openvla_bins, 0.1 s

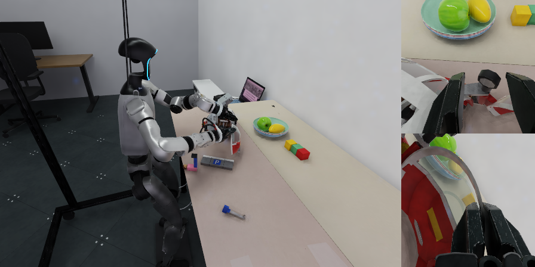R 145 -14 887, 82 -22 54, 41 -44 -80, 3. L 161 -78 972, 84 31 44, 27 47 -84, 37. Camera 587, 0 -85 -53

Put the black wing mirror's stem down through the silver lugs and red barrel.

128 126 128 129 127 127 0 128 128 128 128 128 128 117
